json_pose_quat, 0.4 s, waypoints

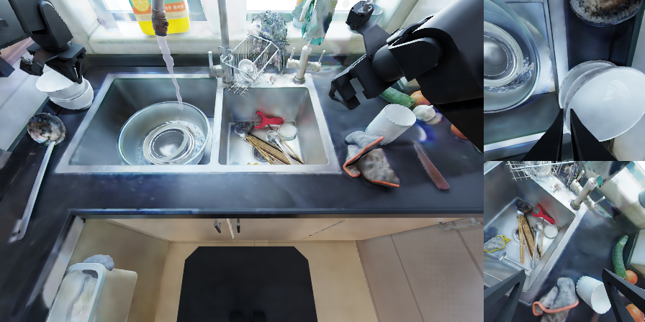R 560 -213 403, 61 5 -79, 51 -79 34, 99. L 693 510 307, -4 18 -98, 9 98 17, 8. Base. Camera 217 24 655, 50 0 -87, 0 -100 0
{"right": {"position": [0.560, -0.213, 0.403], "rotation": [0.081, 0.893, 0.315, 0.312], "gripper": 0.099}, "left": {"position": [0.693, 0.510, 0.307], "rotation": [0.023, -0.042, -0.995, -0.088], "gripper": 0.008}, "base": [0.000, 0.000, 0.000]}

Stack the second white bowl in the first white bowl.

{"right": {"rotation": [0.082, 0.893, 0.315, 0.311]}, "left": {"position": [0.693, 0.511, 0.300], "rotation": [0.023, -0.040, -0.995, -0.088], "gripper": 0.000}}
